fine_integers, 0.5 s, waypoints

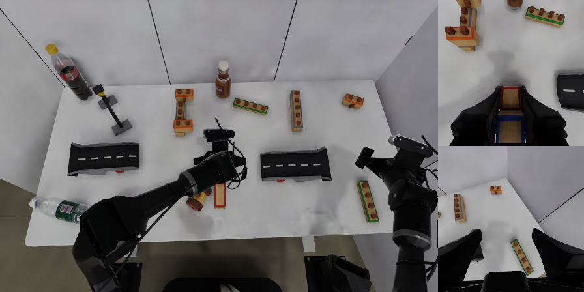R 271 -434 180, 65 -31 -69, -43 -90 -1, 99. L 324 3 86, 46 0 -89, -2 -100 -1, 31. Camera 2 13 852, 43 -1 -90, -2 -100 0
27117,-43433,18000,26749,-6132,11460,9918,32423,310,8574,-30461,385,-7470,3082

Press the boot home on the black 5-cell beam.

27103,-43437,17956,26656,-6085,11539,9980,32486,25,9764,-30543,237,-7625,1920
